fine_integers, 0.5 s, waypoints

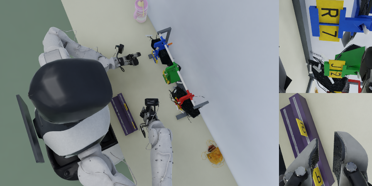R 309 -53 213, 3 74 -67, 89 -32 -32, 16. L 422 297 116, 98 -9 -17, 17 0 99, 82. Camera 193 -221 1330, 11 23 -97, 92 -40 1
30943,-5295,21256,-20355,-12355,-5779,1582,42199,29665,11589,13689,12732,10541,8235

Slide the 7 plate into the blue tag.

30940,-5295,21255,-20366,-12336,-5797,1588,40422,29940,11776,13691,12724,10535,8232
